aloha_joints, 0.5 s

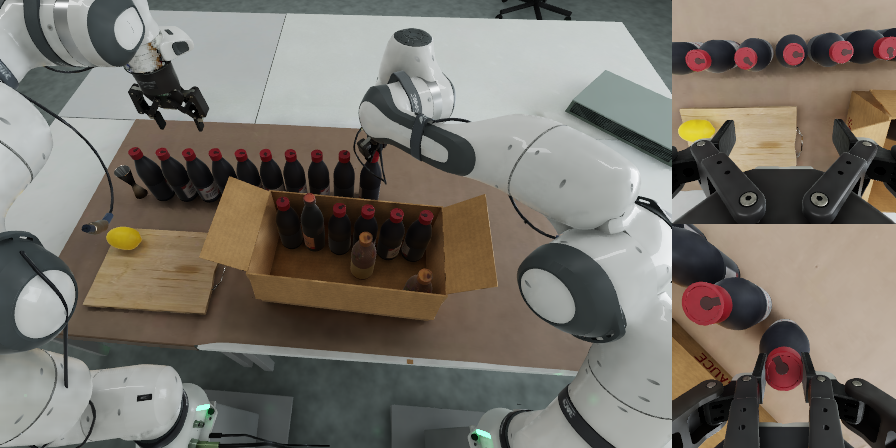R joints 19 24 11 -82 -1 115 -14, 630 -50 196, 9 13 -99, 70 -71 -3, 31. L joints 7 -1 -12 -94 0 93 0, 556 398 333, -1 0 -100, -2 -100 0, 88. Camera -7 -3 871, 52 5 -85, 7 -100 -1
[0.128, -0.019, -0.207, -1.635, -0.008, 1.629, -0.008, 1.00, 0.329, 0.426, 0.192, -1.425, -0.015, 2.000, -0.253, 0.36]

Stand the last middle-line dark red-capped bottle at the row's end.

[0.128, -0.019, -0.207, -1.635, -0.008, 1.629, -0.008, 1.00, 0.342, 0.409, 0.190, -1.456, -0.046, 2.044, -0.221, 0.00]
